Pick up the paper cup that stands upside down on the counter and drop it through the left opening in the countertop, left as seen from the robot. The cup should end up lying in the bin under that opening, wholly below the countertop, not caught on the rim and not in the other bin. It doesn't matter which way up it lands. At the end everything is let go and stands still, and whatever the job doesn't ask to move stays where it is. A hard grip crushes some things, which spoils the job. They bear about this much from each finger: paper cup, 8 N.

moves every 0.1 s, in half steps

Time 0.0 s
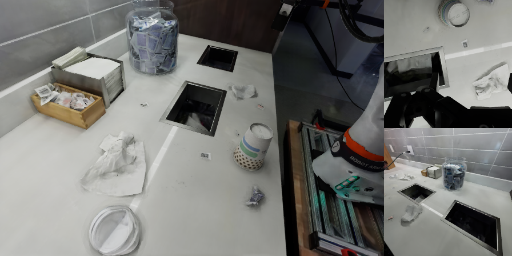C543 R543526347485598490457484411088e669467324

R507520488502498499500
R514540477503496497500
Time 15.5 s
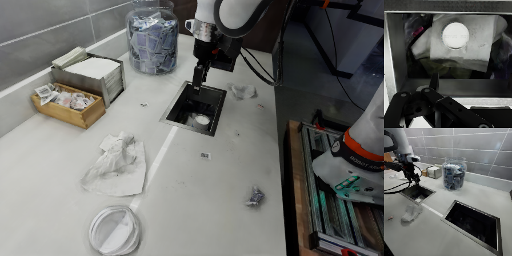C543 R517588395500600501472501404088e608461349

R508350494
R510358492
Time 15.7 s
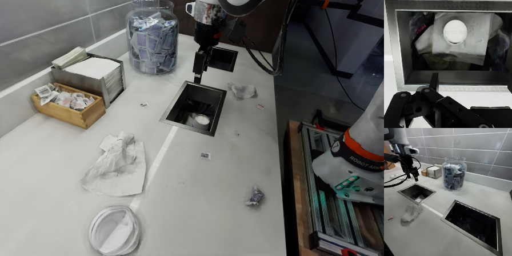C543 R516577395499600501472501404088e612459346

R513406491
R513448491
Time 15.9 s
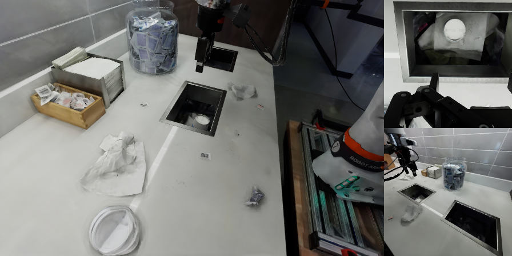C543 R516570395498600501472501404088e616458344

R510480492
R508494492
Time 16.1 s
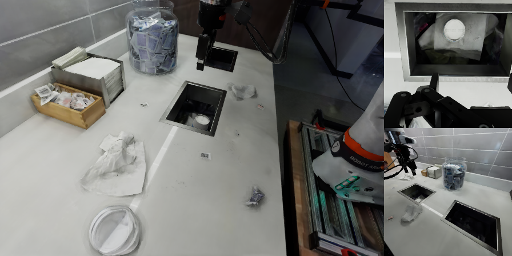C543 R517569395498600501472501404088e617458344

R508496494
R508496494
R506496493
R506496493
R506496493
R506496493
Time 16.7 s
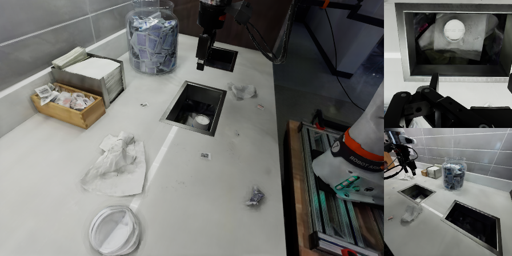C543 R517569395499600501472501404088e617458344

R506496493
R503496495
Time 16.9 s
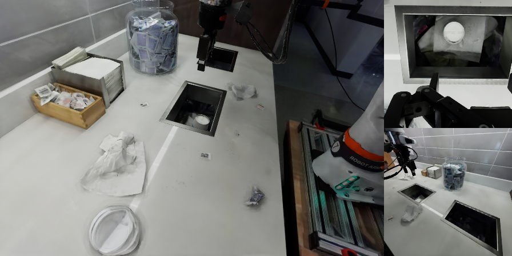C543 R518569394500600501472501404088e617458344

R501494496
R501494498
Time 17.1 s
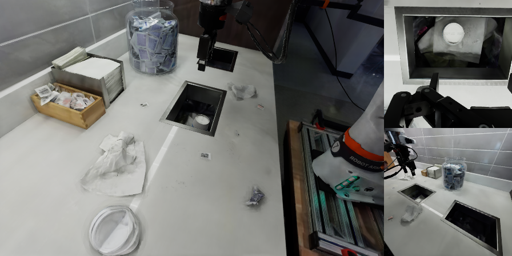C543 R518569394500600501472501404088e617458344

R498496499
R498496499
R498496499
R498496499
R498496499
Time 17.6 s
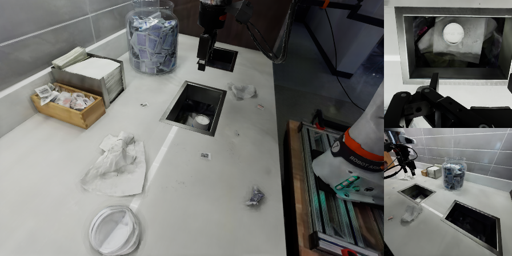C543 R518568394500600501472501404088e617458344

hold
hold
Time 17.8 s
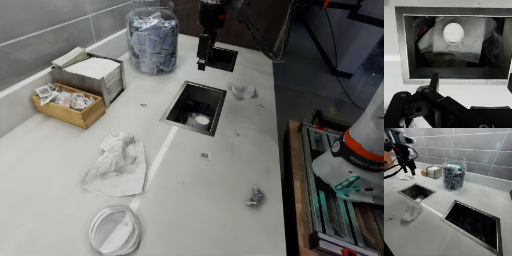C543 R518568394500600500472501404088e617458344

hold
hold
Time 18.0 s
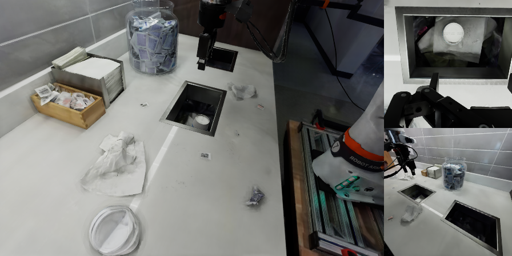C543 R518568394500600500472501404088e617458344

hold
hold
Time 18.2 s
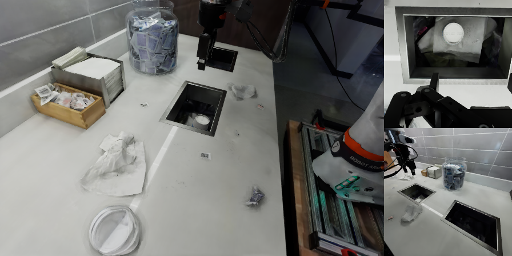C543 R518568394500600500472501404088e617458344

hold
hold
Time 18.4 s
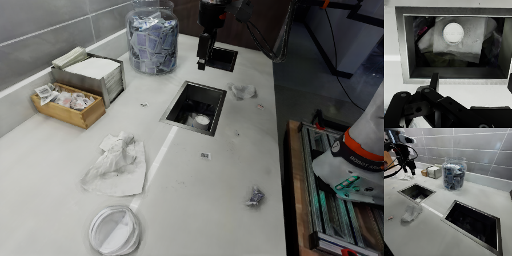C543 R518568394500600500472501404088e617458344

hold
hold
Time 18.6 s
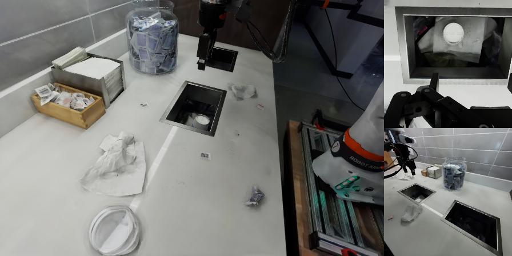C543 R518568394500600500472501404088e617458344

hold
hold
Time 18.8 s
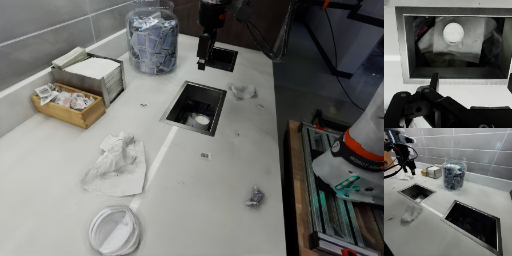C543 R518568394500600500472501404088e617458344

hold
hold
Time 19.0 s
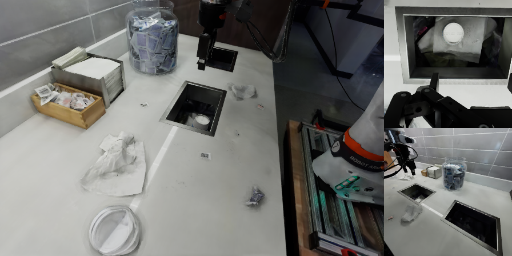C543 R518568394500600500472501404088e617458344

done
